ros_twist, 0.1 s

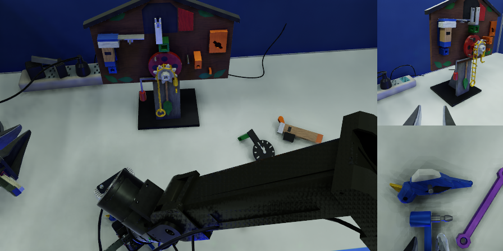R 263 97 17, 42 32 -85, 60 -80 0, 16. L 361 270 186, 79 -61 9, -61 -79 0, 19. Camera -43 22 618, 68 -6 -73, -9 -100 0

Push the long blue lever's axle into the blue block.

right_twist: {linear: {x: -0.001, y: 0.004, z: -0.003}, angular: {x: 0.00, y: 0.00, z: 0.00}}
right_gripper: {position: 0.015}
left_twist: {linear: {x: 0.000, y: 0.000, z: 0.000}, angular: {x: 0.00, y: 0.00, z: 0.00}}
left_gripper: {position: 0.018}
